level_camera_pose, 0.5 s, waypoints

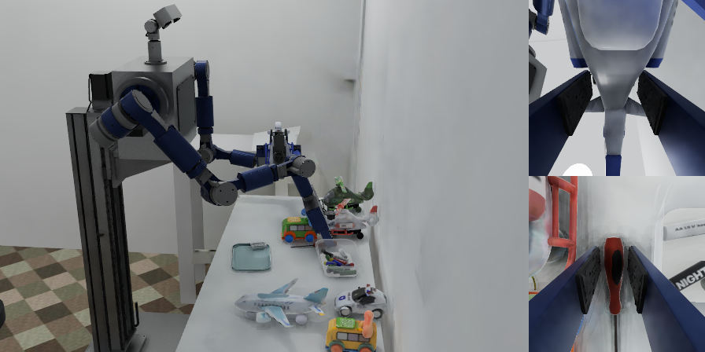R 207 847 1711, 40 91 11, 6 10 -99, 26. L 48 557 1876, -2 -67 -74, 100 -1 -1, 44. Camera 868, 0 34 94, 100 0 0
R552712678540591511506510401026 L512639719498433426600499499044

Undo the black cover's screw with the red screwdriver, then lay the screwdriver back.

R547702676538592512508510401033 L512639719498433426600499499000
